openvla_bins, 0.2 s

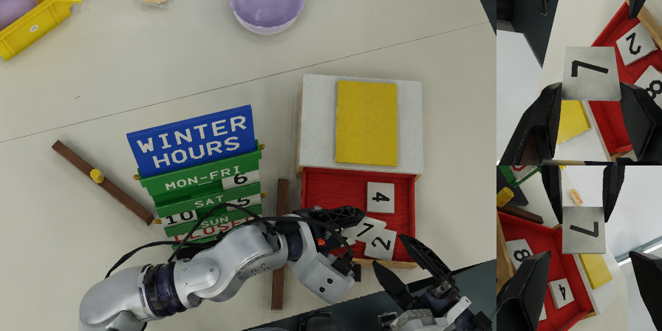R 193 120 800, -63 -70 32, 40 -65 -64, 61. L 139 81 812, 80 -9 60, -39 67 63, 41. Camera 939, 0 -31 -95

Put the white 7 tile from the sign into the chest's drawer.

122 121 133 126 123 124 191 128 128 128 128 128 128 0
